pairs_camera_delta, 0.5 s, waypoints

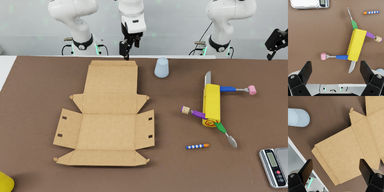R -52 -182 961, -3 59 80, -47 70 -54, 88. L 444 -119 723, -3 62 79, -100 -1 -3, 87. Camera 896, 0 -59 -81

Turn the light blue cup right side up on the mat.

R: position x=+145 y=-21 z=+133 rotation rx=+0.8 ry=-17.6 rz=-26.3
